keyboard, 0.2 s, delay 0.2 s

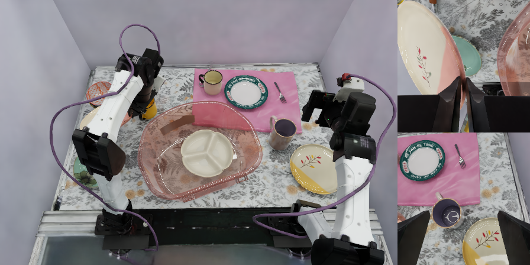R 373 673 483, 7 41 91, 99 8 -11, 91. L -241 728 513, -30 93 22, 83 37 -41, 5. Camera 958, -2 86 51, 100 2 0

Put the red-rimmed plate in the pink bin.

L> d12 r8 s9 k1 e8 l1 x5
